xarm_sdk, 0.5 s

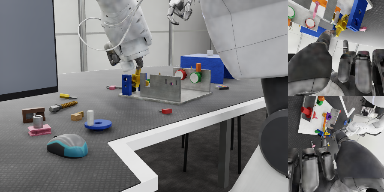R 460 -212 267, -51 41 -76, -86 -15 49, 26, tips -51 -79 196, -48 -112 195, -28 -79 94, -8 -80 88, 11 -86 81. L 466 57 110, 24 -58 -78, 97 9 24, 29, tips -50 79 190, -48 119 191, -26 85 90, -5 87 85, 13 92 75. Camera -397 926 251, 67 -72 -20, -73 -68 0
right.set_servo_cartesian([460.3, -212.3, 266.6, 147.0, 25.3, -95.5])
right.set_gripper_position(230)
right.move_thumb(-51.2, -78.9, 195.5)
right.move_index(-48.2, -112.0, 195.1)
right.move_middle(-28.1, -78.8, 94.2)
right.move_ring(-7.5, -80.3, 88.3)
right.move_little(11.3, -86.3, 80.9)
left.set_servo_cartesian([465.9, 56.5, 110.2, 163.1, 35.7, 85.1])
left.set_gripper_position(261)
left.move_thumb(-49.9, 79.4, 190.5)
left.move_index(-48.3, 118.6, 191.4)
left.move_middle(-26.5, 84.6, 90.3)
left.move_ring(-5.0, 87.1, 84.7)
left.move_little(12.7, 92.3, 75.1)

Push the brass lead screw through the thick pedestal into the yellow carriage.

right.set_servo_cartesian([460.2, -212.3, 266.6, 147.0, 25.2, -95.6])
right.set_gripper_position(253)
right.move_index(-48.0, -111.4, 194.9)
right.move_middle(-28.1, -78.7, 94.4)
left.set_servo_cartesian([476.0, 170.9, 110.3, 175.3, 24.4, 92.4])
left.set_gripper_position(284)
left.move_thumb(-49.9, 79.6, 190.4)
left.move_index(-48.3, 118.5, 191.3)
